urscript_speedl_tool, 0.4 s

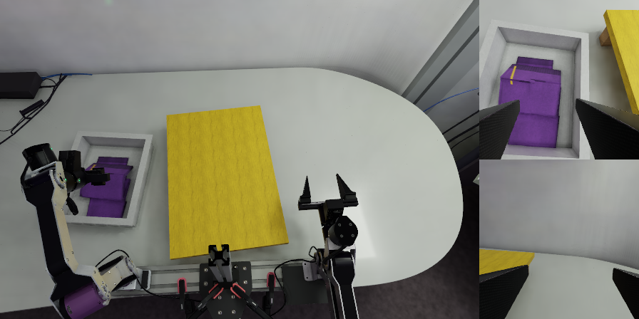R 253 795 353, -5 0 100, 100 -7 5, 89. L -429 782 357, -3 85 53, 100 0 6, 61. Camera 1004, 1 89 46, 100 -1 0

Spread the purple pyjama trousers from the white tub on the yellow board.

speedl(in_tool([0.000, 0.000, 0.000, 0.00, 0.00, 0.00]), a=5) # right
rq_move(0) # right
speedl(in_tool([0.023, -0.039, 0.002, 0.00, -0.40, 0.01]), a=5) # left
rq_move(101) # left
